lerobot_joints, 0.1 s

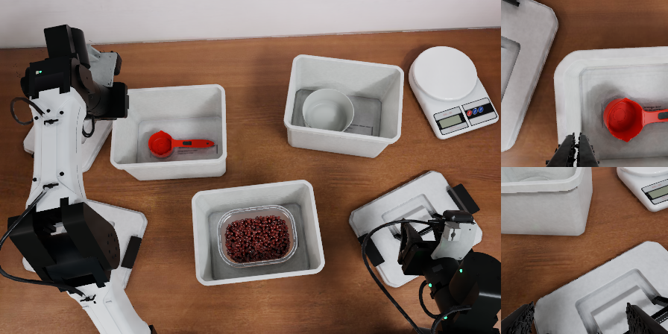R joints -10 20 17 -27 -11 4, 228 -255 151, 86 4 -50, -4 -99 -16, 53. L joints 11 125 119 -66 5 12, 490 323 158, 32 -2 -95, -4 -100 1, 0. Camera 82 26 913, 33 3 -94, -3 -100 -4
{"right_j1.pos": -10.1, "right_j2.pos": 20.1, "right_j3.pos": 16.6, "right_j4.pos": -27.4, "right_j5.pos": -11.4, "right_j6.pos": 4.1, "right_grip.pos": 61, "left_j1.pos": 10.6, "left_j2.pos": 124.8, "left_j3.pos": 118.8, "left_j4.pos": -66.1, "left_j5.pos": 4.6, "left_j6.pos": 11.7, "left_grip.pos": 0}

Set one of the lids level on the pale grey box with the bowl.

{"right_j1.pos": -21.6, "right_j2.pos": 37.2, "right_j3.pos": 29.0, "right_j4.pos": -38.4, "right_j5.pos": -20.5, "right_j6.pos": 5.0, "right_grip.pos": 61, "left_j1.pos": 3.0, "left_j2.pos": 115.3, "left_j3.pos": 108.7, "left_j4.pos": -56.5, "left_j5.pos": 11.2, "left_j6.pos": 16.5, "left_grip.pos": 0}
